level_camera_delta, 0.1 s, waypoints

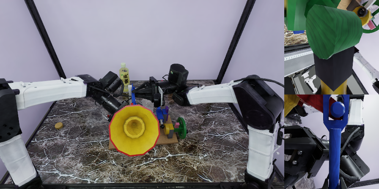R -34 380 450, -95 -5 -31, -3 -97 22, 14. L -41 474 372, 74 58 -36, 66 -49 57, 29. Camera 653, -1 65 76, 100 1 0

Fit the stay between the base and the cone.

R502500500500499500522 L502498501499500499487
